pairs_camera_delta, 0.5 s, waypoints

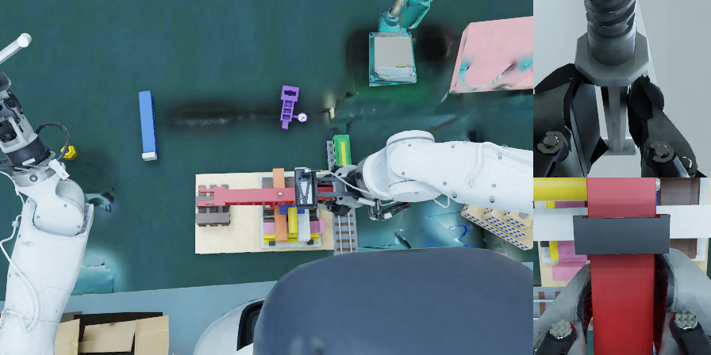R 106 38 930, -52 23 83, -2 -97 25, 28. L -427 -147 686, -28 -81 -51, 29 43 -85, 13. Camera 1050, 0 -26 -97

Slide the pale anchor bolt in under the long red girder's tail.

R: position x=+0 y=+0 z=+0 rotation rx=+0.0 ry=-0.1 rz=+0.0 grip=-28 | L: position x=+112 y=+8 z=+7 rotation rx=+4.9 ry=-25.8 rz=+22.2 grip=-13
